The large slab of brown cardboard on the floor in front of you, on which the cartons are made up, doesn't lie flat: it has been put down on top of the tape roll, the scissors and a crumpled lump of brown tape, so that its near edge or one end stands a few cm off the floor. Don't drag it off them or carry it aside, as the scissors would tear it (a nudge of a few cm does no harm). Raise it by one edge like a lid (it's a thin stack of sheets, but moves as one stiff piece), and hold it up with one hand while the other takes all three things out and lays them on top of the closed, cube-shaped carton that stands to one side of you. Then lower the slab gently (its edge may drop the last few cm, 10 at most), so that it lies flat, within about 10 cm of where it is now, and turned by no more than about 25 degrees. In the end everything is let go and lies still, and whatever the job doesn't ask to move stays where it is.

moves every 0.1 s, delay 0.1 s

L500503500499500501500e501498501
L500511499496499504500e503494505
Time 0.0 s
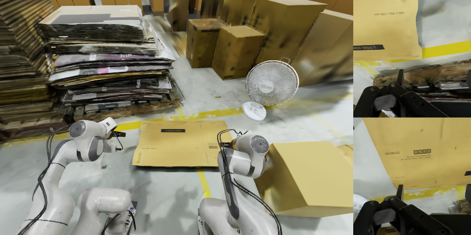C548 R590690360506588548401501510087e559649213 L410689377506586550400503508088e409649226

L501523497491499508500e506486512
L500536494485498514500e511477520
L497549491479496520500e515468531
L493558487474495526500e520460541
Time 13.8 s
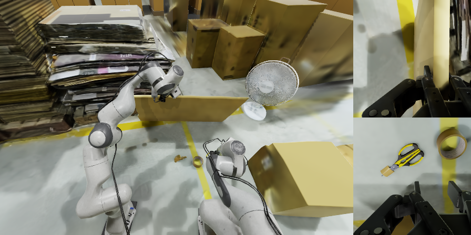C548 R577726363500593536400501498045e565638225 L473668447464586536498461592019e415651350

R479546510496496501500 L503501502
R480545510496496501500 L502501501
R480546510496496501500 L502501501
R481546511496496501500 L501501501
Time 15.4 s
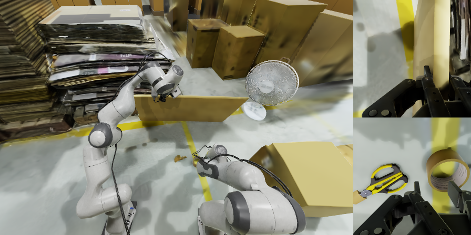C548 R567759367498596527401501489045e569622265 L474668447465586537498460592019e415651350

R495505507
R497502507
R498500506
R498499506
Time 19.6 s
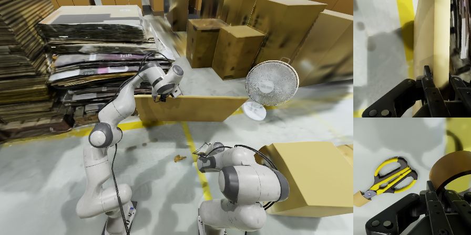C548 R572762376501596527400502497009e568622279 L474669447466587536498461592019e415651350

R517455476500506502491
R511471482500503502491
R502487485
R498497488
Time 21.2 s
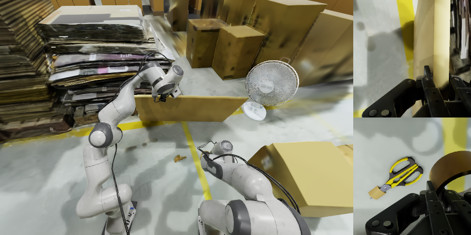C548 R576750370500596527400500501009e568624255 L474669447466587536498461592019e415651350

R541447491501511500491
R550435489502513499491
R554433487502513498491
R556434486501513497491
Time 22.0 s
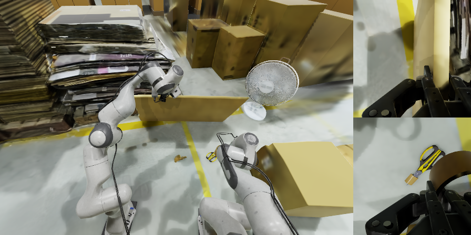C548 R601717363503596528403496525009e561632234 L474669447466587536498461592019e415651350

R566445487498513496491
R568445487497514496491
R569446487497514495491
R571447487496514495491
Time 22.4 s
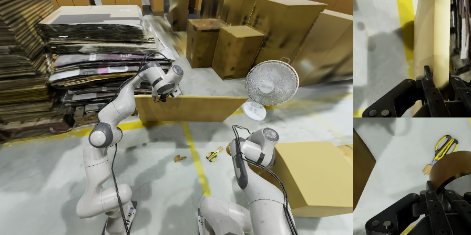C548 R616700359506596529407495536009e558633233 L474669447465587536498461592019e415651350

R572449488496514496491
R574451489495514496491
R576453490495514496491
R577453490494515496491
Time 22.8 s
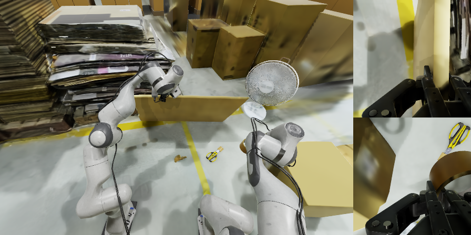C548 R635683353510595529413494549009e559630237 L474669447465587536498461592019e415651350

R578454490494515496491
R579455490494515497491
R580456490494515497491
R581457490494515497491
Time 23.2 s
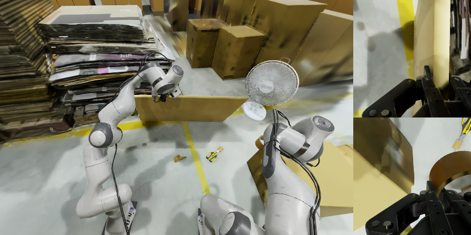C548 R653669349513595527420494560009e562627245 L474669447465587536498461592019e415651350

R582459490493515497491
R583460490493515497491
R577466493494513497491
R571472495494512498491
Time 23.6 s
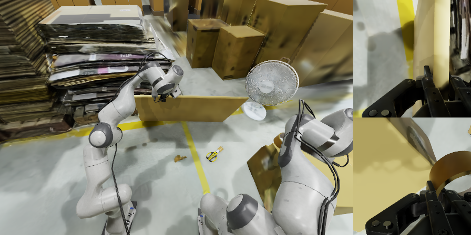C548 R670659344517595524427496568009e568624254 L474669447465587536498461592019e415651350

R564476498495511499491
R549484501495509499491
R549486501495508499491
R551487499496509499491
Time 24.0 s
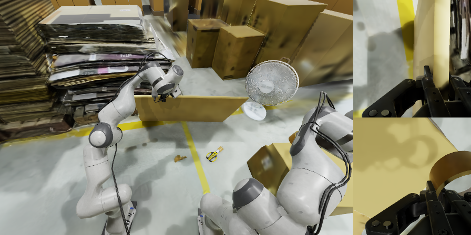C548 R682653342519596522432496573009e574622264 L474669447465587536498461592019e415651350

R557485497496510498491
R549489498496508498491
R551492498495508498491
R553495498495509499491
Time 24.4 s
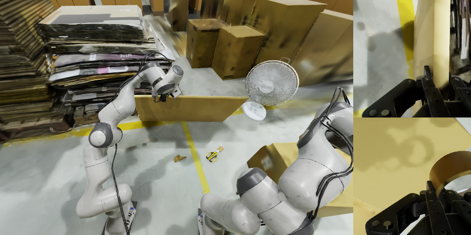C548 R693649340520596521437496578009e580622272 L474669447465587536498461592019e415651350

R559496496496510499491
R551498497495508498491
R553505497495508498491
R554511497495509498491
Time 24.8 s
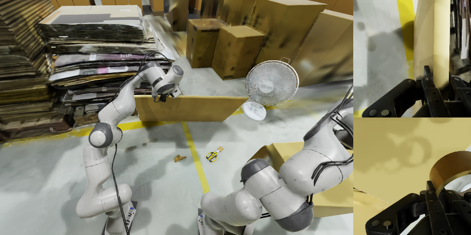C548 R704647338521596520442496582009e586624281 L474669447465587536498461592019e415651350

R559516495495510499491
R549515496495508499491
R546524496495508499491
R543532497495509499491
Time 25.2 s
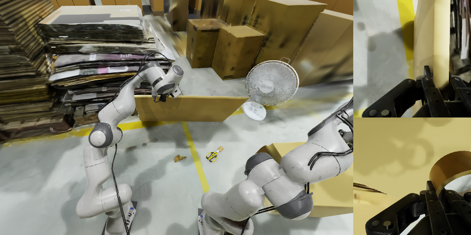C548 R715650336522596518448496585009e593627288 L474669447465587536498461592019e415651350

R543540496495510499491
R538533497496508498491
R535538499497509497491
R530543500498510497491
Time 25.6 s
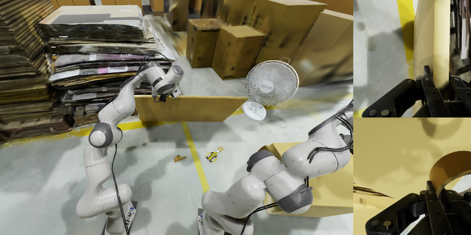C548 R721658335522597514452498587009e597629291 L474669447465587536498461592019e415651350

R527551499499512498491
R522544499498510498491
R517546500498508498491
R513549501498507498491
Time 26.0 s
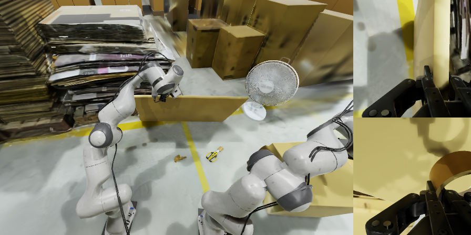C548 R726669334523596514457497590009e598629292 L474669447465587536498461592019e415651350

R511554501498507498491
R509545499497506498491
R507531498497505497531
R506517498497504497531
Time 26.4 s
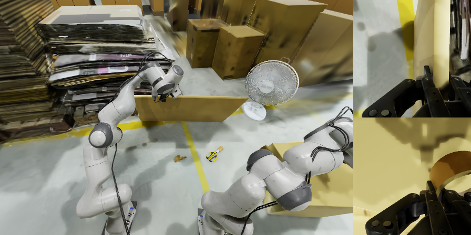C548 R727680335522597513460497592009e597629293 L474669447465587536498461592019e415651350

R506509497497504497530
R505507497497504497522
R506508496497504497513
R506509496496503497500
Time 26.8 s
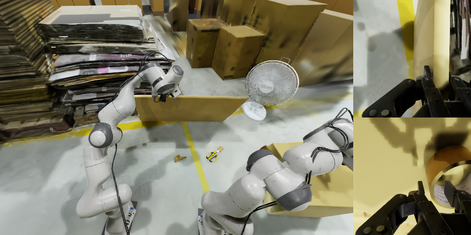C548 R727681335524596513461497592040e597629292 L474669447465587536498461592019e415651350

R505509498497502498500
R503507499
R503503500
R502501500
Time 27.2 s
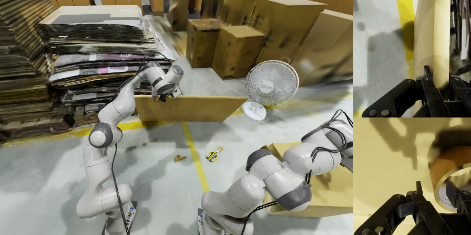C548 R728683334525596510463500593040e597629292 L474669447465587536497461592019e415651350

hold
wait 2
R495476497
R489453494
R478453506499495500540
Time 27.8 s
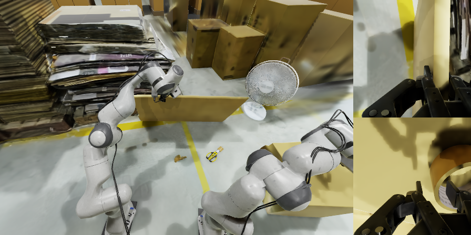C548 R728680334526596510463500593040e596629292 L474669447465587536497461592019e415651350

R469463518499490501540
R463479529498486501540
R469492525497488502532
R468499526497486502523
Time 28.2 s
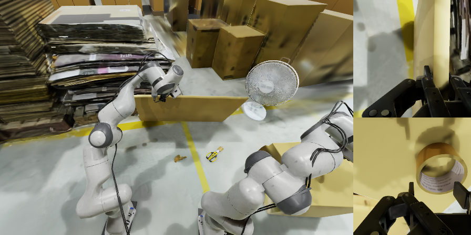C548 R721669341527595512455501589068e593627289 L474669447465587536497461592019e415651350

R466501525496485502514
R463500527497483502505
R466498522497485502500
R469498518498486502500
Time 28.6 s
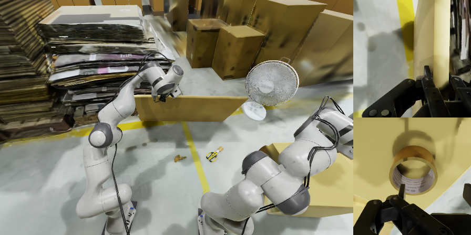C548 R713668350526596513444504583082e590626289 L474669447465587536497461592019e415651350

R472499514498488502500
R475500511498489503500
R477500510498490503500
R480500507498491502500
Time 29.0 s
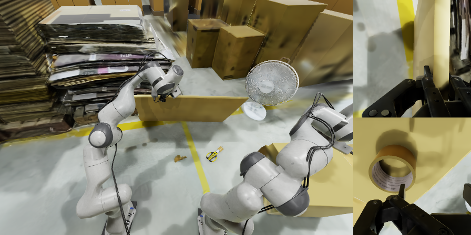C548 R707667356525596515436505577082e588625288 L474669447465587536497461592019e415651350

R483501505498492502500
R484501504498493502500
R485501503498493502500
R486501503498494502500
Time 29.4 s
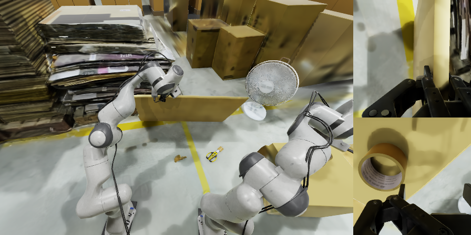C548 R704667359525596515432505573082e587625287 L474669447465587536497461592019e415651350

R486501503498494502500
R488501501498495502500
R490502499498496503500
R491502497498496503500
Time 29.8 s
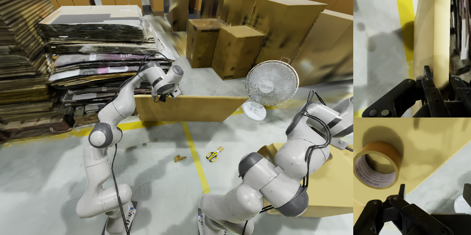C548 R703667361524596516431506572082e586625287 L474669447465587536497461592019e415651350

R492502496498497503500
R493501496498497502500
R493501496499497502500
R495500497499498502500
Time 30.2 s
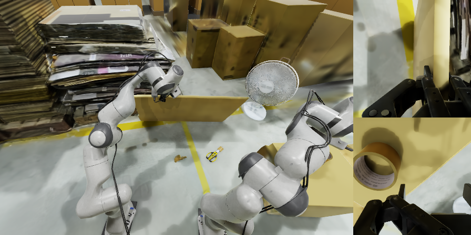C548 R702667360523596515430506571082e586625287 L474669447465587536497461592019e415651350

R496500497
R498500498
hold
hold
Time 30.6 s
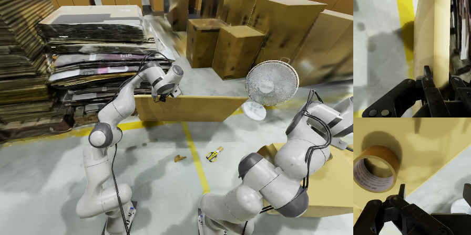C548 R701667359522597514429506570082e586625287 L474669447465587536498461592019e415651350

hold
hold
hold
R497504508500497500500e500500502
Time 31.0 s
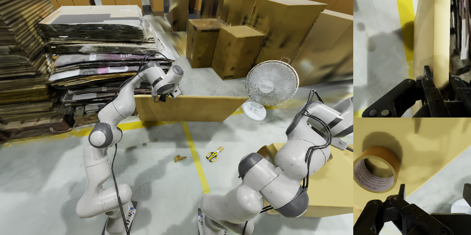C548 R701667359522597514429506570082e586625287 L474668447465586536498461592019e415651350

R484515528499490500500e498500505
R463532556497479500500e496501510
R437551586495467500500e492501515
R408570609494455499500e488502519
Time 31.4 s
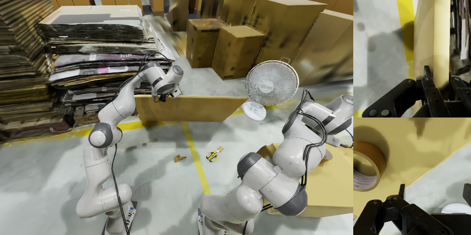C548 R687676375517598514414507551082e584625290 L474668447465586536498461592019e415651350

R429556583496466499500e491501515
R408566586495459499500e488502517
R380576585495449498500e484502517
R404560563497459498500e487501511
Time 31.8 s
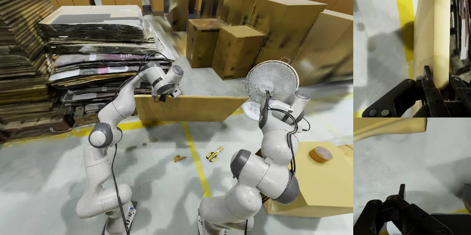C548 R661693399511598513401509514082e581625294 L474668447465586536498461592019e415651350

R370573564496452498500e482501512
R415550537498466498500e489501507
R378565534497454498500e484501508
R344579524496442498500e478501509
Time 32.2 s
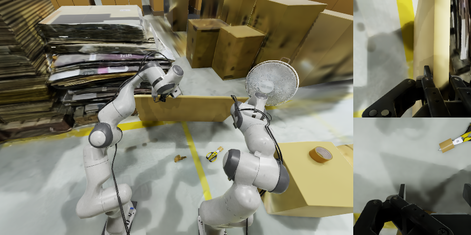C548 R624712415506599511405509470082e575625298 L474668447465586536498461592019e415651350

R374564516497454498500e482501507
R352574499496448498500e477502508
R410548494499465498500e486501504
R390558478498456498500e482501503
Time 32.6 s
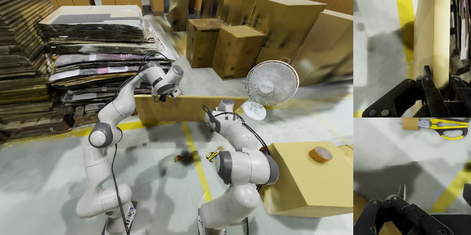C548 R578733417501600507434506425082e568626300 L474668447465586536498460592019e415651350

R374565460498448498500e478501501
R402551466499459499500e483501501
R397554452498457499500e480501500
R408551444499456499500e481501499
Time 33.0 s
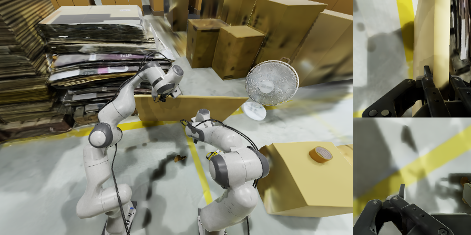C548 R540752402500600501480501402082e561626300 L474668447465586536498460592019e415651350

R414549438499455499500e481501498
R428543441499462499500e484501497
R454529458500473500500e489501498
R480515481502485500500e496500499
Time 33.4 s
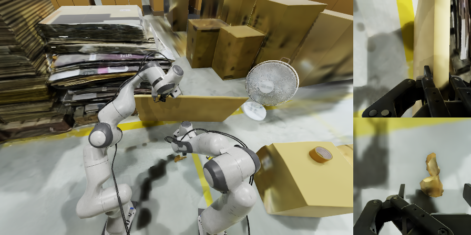C548 R518763384501600498515497401082e556626300 L474668447465586536498460592019e415651350

R497506498503493501500
R503501506503497501500
R504500508503499501500
R503499508
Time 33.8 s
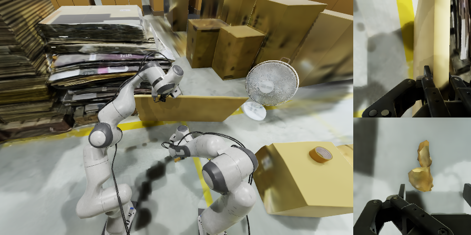C548 R517765382501600498522497402082e555626300 L474668447465586536498460592019e415651350

R502499507
R501500505
R501500503
hold
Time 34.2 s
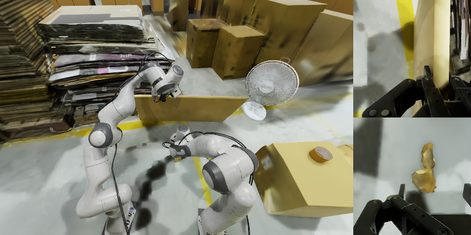C548 R517765384500600500522500402082e556626300 L474668447465586536498460592019e415651350

hold
hold
hold
R500515500
R500530501500501500500
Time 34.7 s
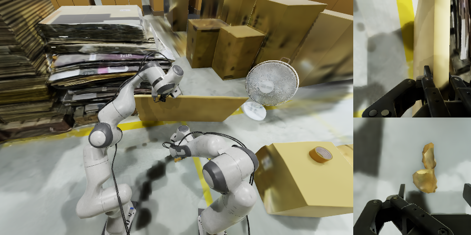C548 R517765384500600500522500402082e555627301 L474668447465586536498460592019e415651350

R500541502
R500550503499502499500
R500554505499503499500
R500551506499504499500
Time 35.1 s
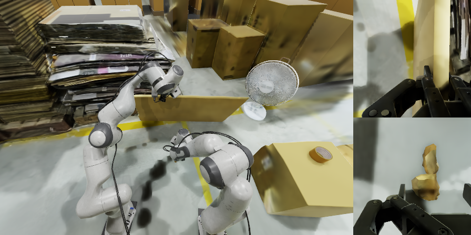C548 R518776383500600501522501402082e553630307 L474668447465586536498460592019e415651350

R500540507499503500500
R500528508
R500516509
R499508509
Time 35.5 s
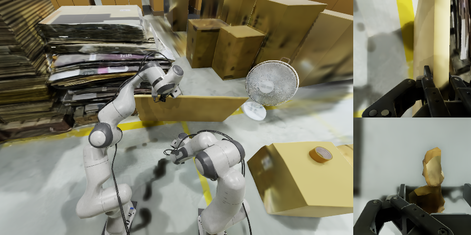C548 R518787383499600500521500402082e551634314 L474668447465586536498460592019e415651350

R499503508500502499460
R499502507500502499460
R499502506500502499460
R500503505500502499460
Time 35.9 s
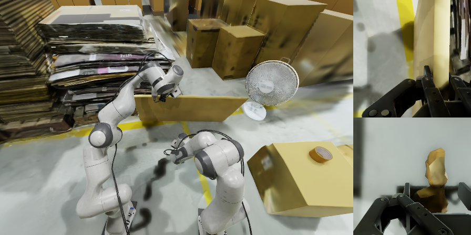C548 R518786383499600500521500402061e550635315 L474668447465586536498460592019e415651350

R500503504500502499460
R500503503499501499460
R500503502499501499460
R500503501499500499460
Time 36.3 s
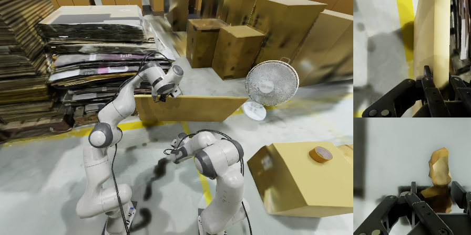C548 R518786384500600500519501402053e550635315 L474668447465586536498460592019e415651350

R500503501
R500503500
R500503500
R500503500
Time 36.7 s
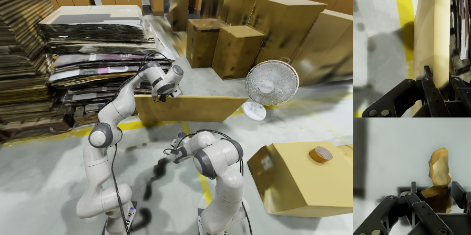C548 R518786385500600500519500402053e550635315 L474668447465586536498460592019e415651350

R501480500
R502457500500502500490
R515439495500506500490
R529425488500511500490
R527438484500509501490
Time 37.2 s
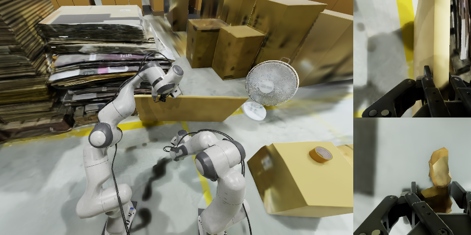C548 R520777387501600500515500401053e552632310 L474668447465586536498460592019e415651350

R520458481500506501490
R511478480499503502490
R505490481
R503494483
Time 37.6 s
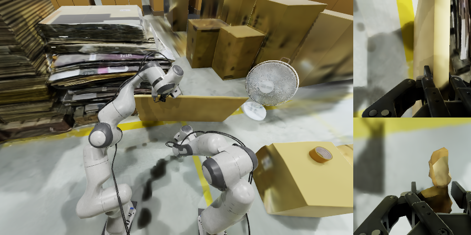C548 R524768386502600501510501400053e556627302 L474668447465586536498460592019e415651350

R502494486
R501493488
R500492492
R500494495
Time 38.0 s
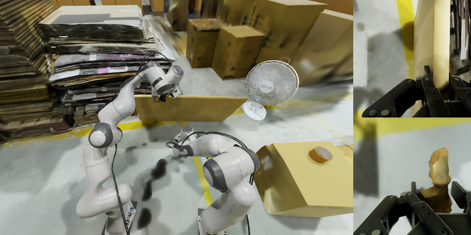C548 R525767383501600500508500400053e557627300 L474668447465586536498460592019e415651350

R499496498
hold
R499502501
R500503502
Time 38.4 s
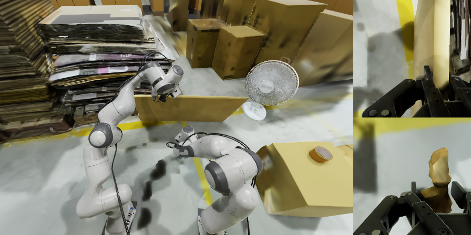C548 R525766382500600500509500400053e558626298 L474668447465586536498460592019e415651350

R500503502
R500503502
R499503502
R499503502
R499502502
R499502502
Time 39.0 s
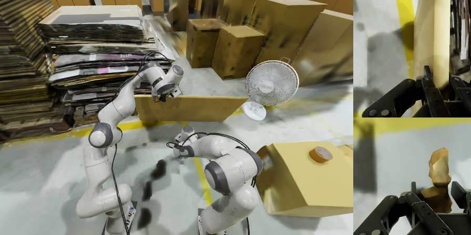C548 R525766382500600499509500400053e558626298 L474668447465586536498460592019e415651350

R499501503
R499500503
R515484499501505500490
R531467494501510500490
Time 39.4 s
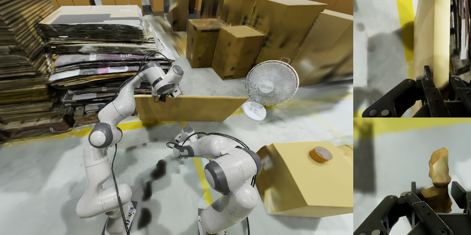C548 R525766382500600499509499400053e559625297 L474668447465586536498460592019e415651350

R547453489501514500490
R557442482500517500490
R560439475501518500490
R560440471501518500490
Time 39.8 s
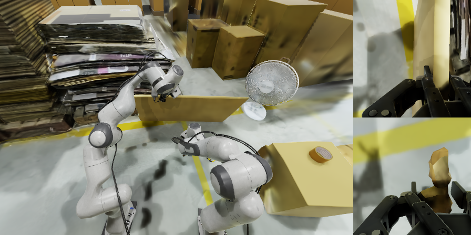C548 R539754383500600499496499400053e564623288 L474668447465586536498460592019e415651350

R560444469501518499490
R561446469501518499490
R563449470501518498490
R564450471501518498490
